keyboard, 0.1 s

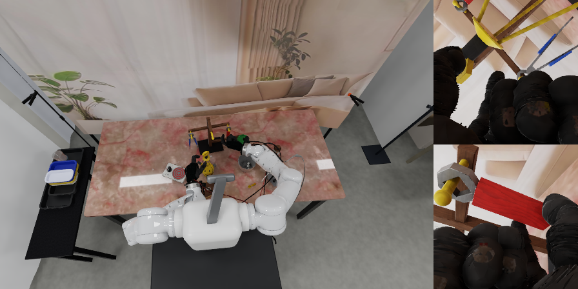R 45 1265 810, -23 38 89, 97 17 18, 33, tips 8 -122 200, 6 -170 199, 8 -122 129, 21 -120 123, 32 -118 111. L -107 1193 594, 69 -5 72, -72 0 69, 39, tips -13 116 191, -12 170 193, -1 122 125, 9 123 120, 18 125 101. Camera 1426, -1 86 51, 100 2 0

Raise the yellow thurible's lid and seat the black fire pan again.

R> d1 s1 z2 L> z3
